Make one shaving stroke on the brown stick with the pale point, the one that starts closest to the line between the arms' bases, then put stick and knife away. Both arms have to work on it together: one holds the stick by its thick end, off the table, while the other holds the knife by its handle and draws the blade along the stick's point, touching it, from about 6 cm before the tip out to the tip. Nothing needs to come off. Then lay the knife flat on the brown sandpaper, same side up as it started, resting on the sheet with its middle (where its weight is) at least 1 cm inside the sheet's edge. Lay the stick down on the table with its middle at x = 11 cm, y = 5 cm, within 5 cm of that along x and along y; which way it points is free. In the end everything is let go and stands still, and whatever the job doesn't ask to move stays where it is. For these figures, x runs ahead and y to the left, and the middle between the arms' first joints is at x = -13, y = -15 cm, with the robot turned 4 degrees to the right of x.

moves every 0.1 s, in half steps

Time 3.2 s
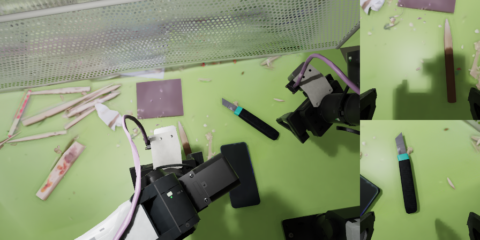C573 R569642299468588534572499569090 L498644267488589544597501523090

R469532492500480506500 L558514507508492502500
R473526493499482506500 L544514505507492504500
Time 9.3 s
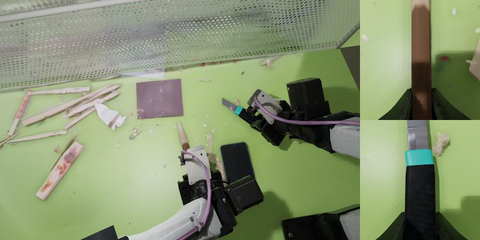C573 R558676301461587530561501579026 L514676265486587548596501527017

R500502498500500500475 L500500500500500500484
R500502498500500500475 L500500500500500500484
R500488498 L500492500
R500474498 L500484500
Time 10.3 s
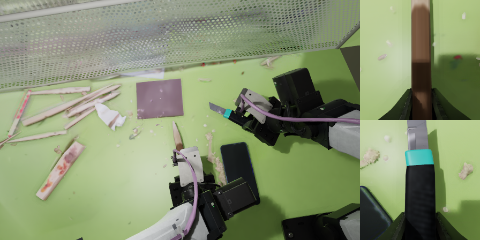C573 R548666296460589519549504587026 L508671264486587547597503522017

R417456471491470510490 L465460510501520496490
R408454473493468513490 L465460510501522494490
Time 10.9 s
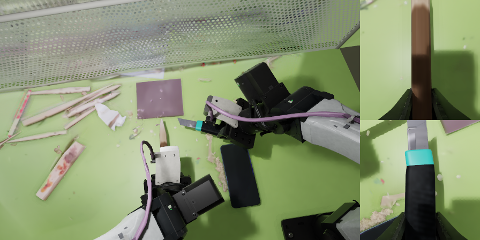C573 R529660289455589503527511595026 L496666263492588547600505509017

R441468479495476513490 L491470510504518493490
R448470478493478511490 L493472511504516493490
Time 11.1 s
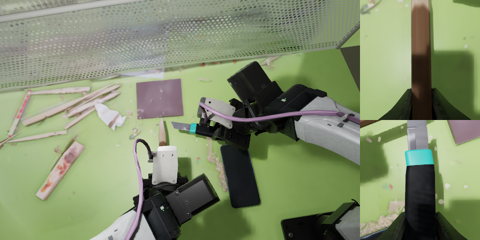C573 R527659288454589500524513596026 L495666263493588547600505506017

R441470479493478511490 L487472509504516493490
R441468481495478511490 L489470510504514493490
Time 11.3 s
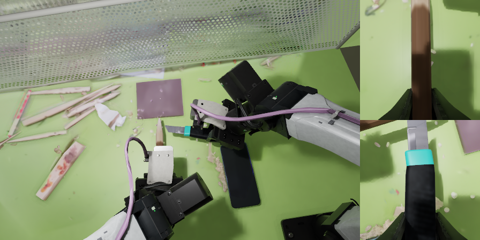C573 R522658287454589495519514597026 L492665263494588547600505502017

R451470483495482513490 L495470511504512491490
R462474486497484512490 L499474510504510493490
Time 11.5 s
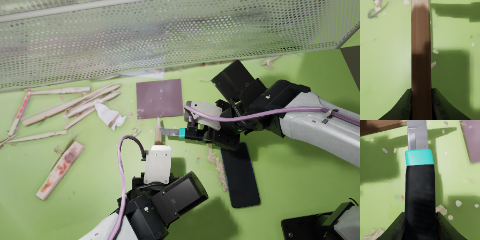C573 R519657286454589493515515598026 L491664263496588547600505500017

R468476488497486512490 L499476510504510493490
R468476490497486512490 L502478509504508493490
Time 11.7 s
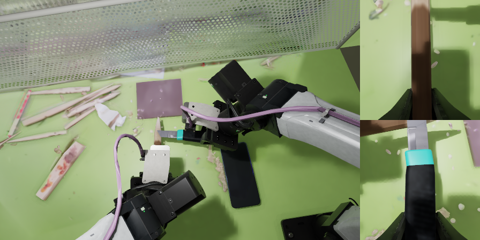C573 R518657285454589491513516598026 L490664263496588547600505498017

R465474491497486512490 L500478508504508491490
R465474491497488512490 L502476509504508491490
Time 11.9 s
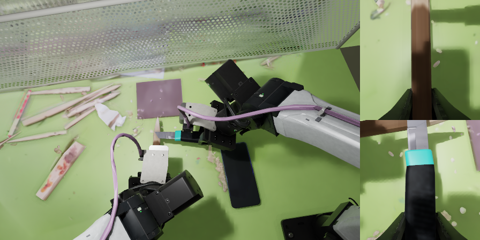C573 R517657285455589490512517598026 L489664263497588546600505497017

R466474489497488512490 L501474511506508491490
R471476491497490512490 L505476512506506491490
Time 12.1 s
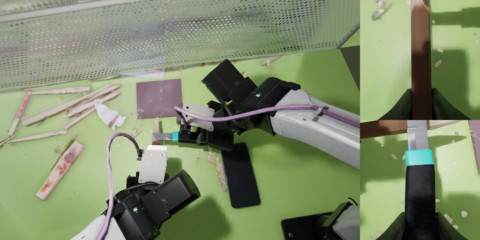C573 R516656284455588489510517598026 L488663263498588547600505496017

R477478494497490512490 L508478510506504491490
R480478497499492512490 L510480511506502491490
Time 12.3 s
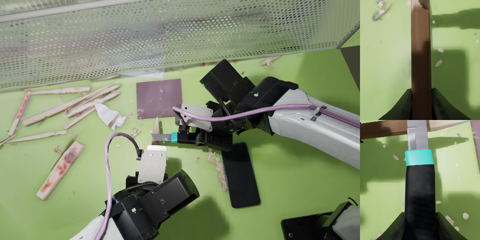C573 R515656283455588488509518598026 L488663263498588547600505495017

R482480498499494512490 L510480511506502491490
R482478498499494512490 L510480511504502491490
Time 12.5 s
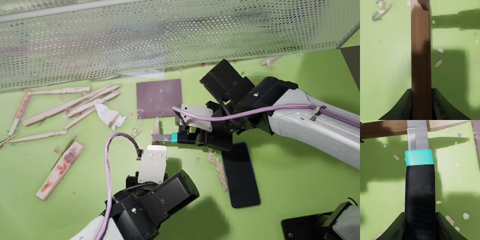C573 R515656283454588488509518598026 L488663263498588547600505495017

R482480498499494512490 L510480511504502491490
R484480500501496511490 L508482508504502493490
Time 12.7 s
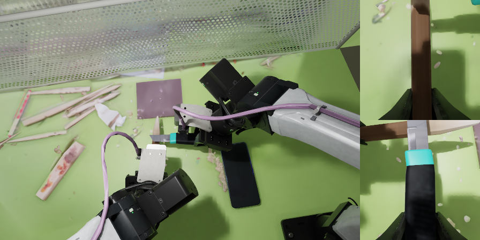C573 R514656283453587487507519598026 L489662264499588547600503495017

R487486501502496509490 L507488506503502495490
R493490502 L505494503
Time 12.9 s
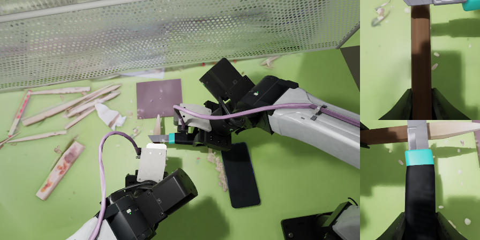C573 R514655283452586486506519598026 L489661264501588548600501494017

R495492503 L503496503
R497492503
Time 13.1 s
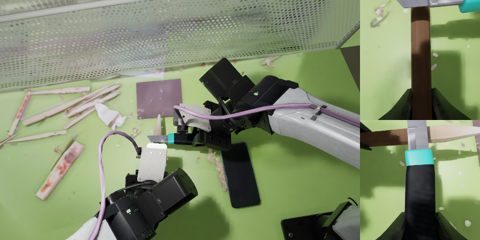C573 R513655283451586485505519598026 L489661264502588548600501494017

R497494503
R499494504
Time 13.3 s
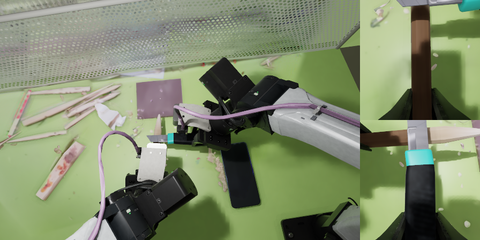C573 R513655283451586486505519598026 L489661264502588548600501494017

R500494502
R500496502
R501496502
R501496502
R502496500
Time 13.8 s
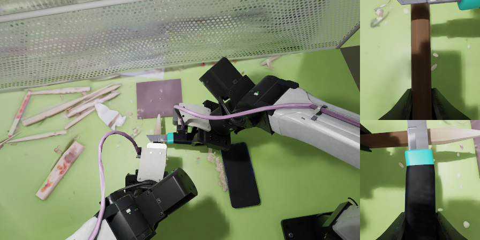C573 R513654283450586486505519598026 L489661264502588548600501494017

hold
hold
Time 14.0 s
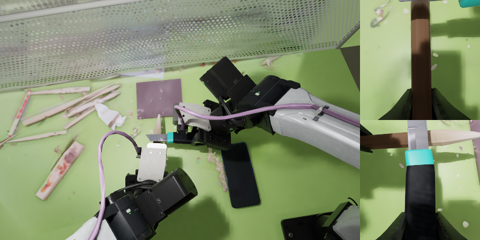C573 R513654283450585486505518598026 L489661264502588548600501494017

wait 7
R502518500
R500532500
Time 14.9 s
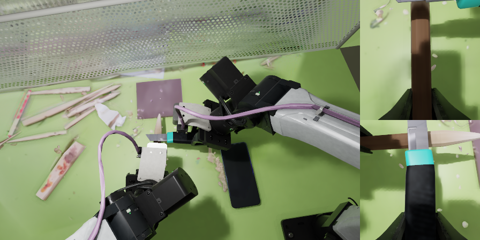C573 R512654283449585487505518598026 L490661265502587548600501494017

R502544499
R505556497
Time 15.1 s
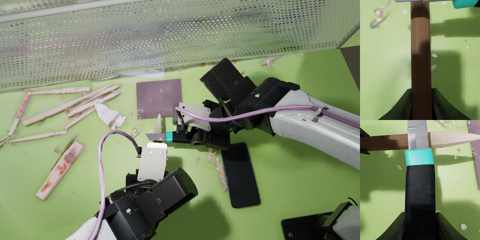C573 R512654284449585488504517598026 L490661265502587548600501494017

R505556497495502495490
R503554497495500495490
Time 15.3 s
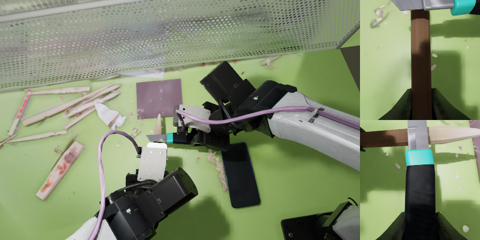C573 R512657284448585488504517598026 L490661265502587548600501494017

R503544497495500495490
R507538498495500495490
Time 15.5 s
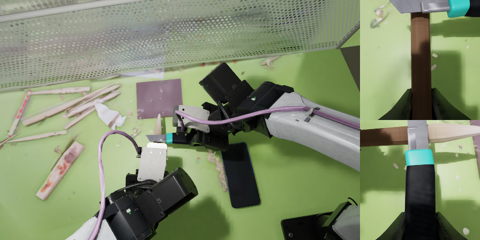C573 R512658284448585488504517598026 L490661265502587548600501494017

R507532504495502495490
R508532508495502495490
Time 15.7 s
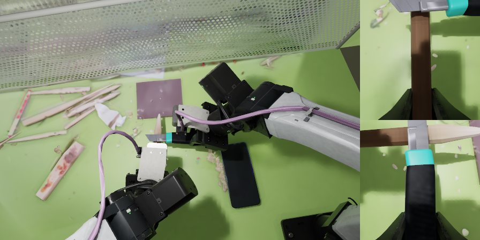C573 R512659284448585488504516599026 L490661265502587548600501494017

R508534517495500495490
R507532529495500495490
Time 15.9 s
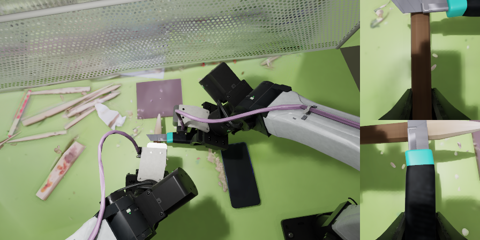C573 R512660285449585488505517598026 L489661264502588548600501494017

R505526538497500495490
R504522540
